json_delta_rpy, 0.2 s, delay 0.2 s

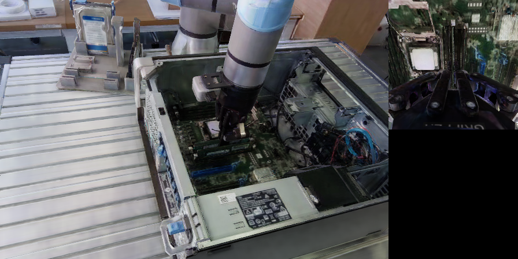R 392 -63 59, -1 -1 -100, 100 -2 -1, 6. Camera 756 -303 520, -63 29 -72, 30 95 12

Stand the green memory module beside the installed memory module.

{"arm": {"position": {"x": 0.3, "y": 0.0, "z": 40.6}, "rotation": {"roll": 0.2, "pitch": -0.2, "yaw": -7.1}, "grip": 0.36}}
